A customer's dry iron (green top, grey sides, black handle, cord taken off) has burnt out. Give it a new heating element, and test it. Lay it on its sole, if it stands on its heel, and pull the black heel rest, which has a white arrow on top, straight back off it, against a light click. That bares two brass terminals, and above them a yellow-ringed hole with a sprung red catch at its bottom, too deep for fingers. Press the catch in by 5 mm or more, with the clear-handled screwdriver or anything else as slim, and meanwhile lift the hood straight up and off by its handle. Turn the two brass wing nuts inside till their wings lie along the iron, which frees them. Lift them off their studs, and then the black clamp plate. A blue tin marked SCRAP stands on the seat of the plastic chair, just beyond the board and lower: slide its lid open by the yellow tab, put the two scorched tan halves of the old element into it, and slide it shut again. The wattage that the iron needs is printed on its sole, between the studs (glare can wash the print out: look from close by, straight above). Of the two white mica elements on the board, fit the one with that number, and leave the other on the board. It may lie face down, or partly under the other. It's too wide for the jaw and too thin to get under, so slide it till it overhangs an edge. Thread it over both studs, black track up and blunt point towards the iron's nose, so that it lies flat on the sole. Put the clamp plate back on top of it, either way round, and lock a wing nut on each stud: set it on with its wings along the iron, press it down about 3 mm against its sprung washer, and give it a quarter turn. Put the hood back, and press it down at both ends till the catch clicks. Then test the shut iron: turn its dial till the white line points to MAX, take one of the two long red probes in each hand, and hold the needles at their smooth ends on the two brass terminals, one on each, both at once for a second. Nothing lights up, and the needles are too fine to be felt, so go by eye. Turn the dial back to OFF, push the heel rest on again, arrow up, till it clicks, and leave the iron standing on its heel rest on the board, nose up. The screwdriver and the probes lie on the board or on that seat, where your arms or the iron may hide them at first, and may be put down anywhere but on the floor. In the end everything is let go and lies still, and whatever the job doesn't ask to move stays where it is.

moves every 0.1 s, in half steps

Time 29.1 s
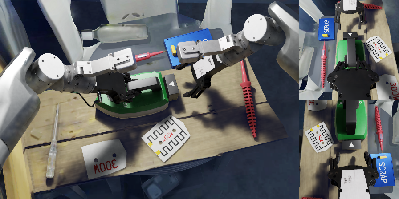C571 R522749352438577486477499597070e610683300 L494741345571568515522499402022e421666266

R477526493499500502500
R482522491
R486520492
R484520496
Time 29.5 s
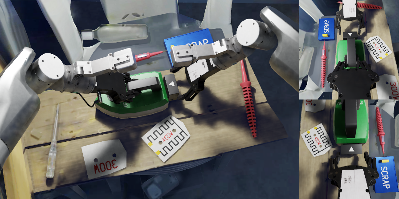C571 R519753352437576486477499597070e608684300 L494741345571568515522499402022e421666266

R484522492
R488518493
R491514496e491496507
R491514496e491494507
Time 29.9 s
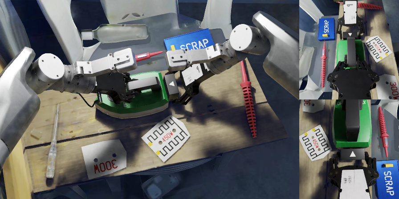C571 R516756350437576485477500597070e606685300 L494741345571568515522499402022e421666266

R494512500
R492510499
R493510497
R496506499
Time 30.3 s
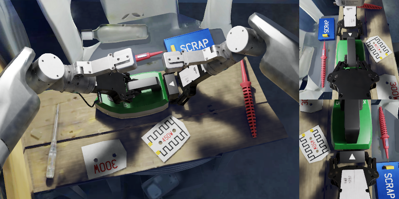C571 R515758350437576485477500597070e605685301 L494741345571568515522499402022e421666266

R499504497
hold
hold
R501502498498498499460
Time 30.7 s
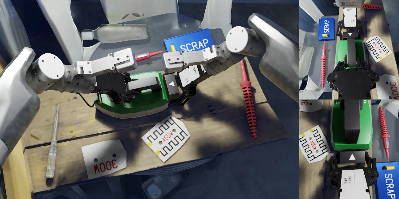C571 R514758350437576485477500597065e605685301 L494741345571568515522499402022e421666266

R501502498498498499460
R500500500500500500460
R500500500500500500460
R500500500500500500460
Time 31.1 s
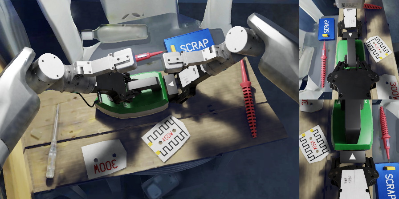C571 R514758350437576485476500597056e604685301 L494741345571568515522499402022e421666266

R502500501500500500460
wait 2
R500500500502500494490
R500500500502500490490
R502500501502500490490
